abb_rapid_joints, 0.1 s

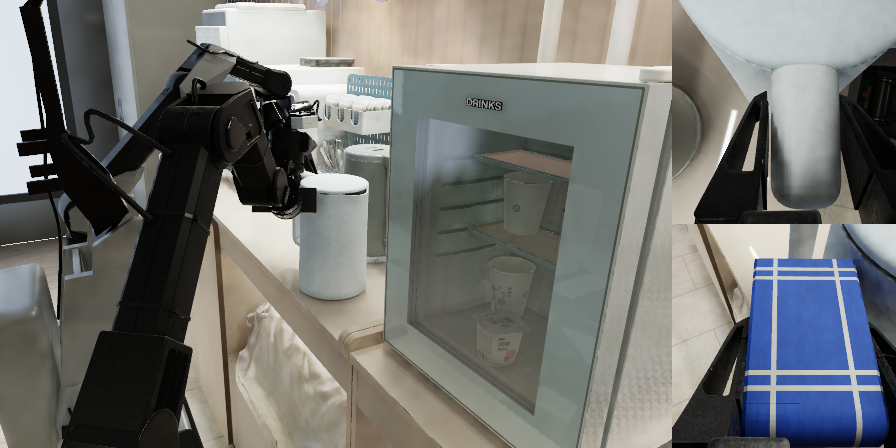R joints 51 135 -78 -30 13 -5, 342 158 199, 40 83 -39, 90 -44 0, 52. L joints 8 138 -116 65 -48 81, 431 268 212, 17 -70 -69, -97 -24 0, 32. Camera -4 -720 494, 43 84 -33, 89 -45 1
T_ROB_R: MoveAbsJ [51.1,134.9,-78.0,-30.5,13.1,-4.7], vmax, fine, tool0;
T_ROB_R: g_MoveTo 51.9;
T_ROB_L: MoveAbsJ [7.8,138.3,-115.6,64.5,-47.7,81.2], vmax, fine, tool0;
T_ROB_L: g_MoveTo 32.5;

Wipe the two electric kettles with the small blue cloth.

T_ROB_R: MoveAbsJ [50.7,139.4,-73.6,-38.4,11.6,-4.3], vmax, fine, tool0;
T_ROB_R: g_MoveTo 10.8;
T_ROB_L: MoveAbsJ [7.6,139.0,-114.7,65.1,-46.7,81.0], vmax, fine, tool0;
T_ROB_L: g_MoveTo 0.0;
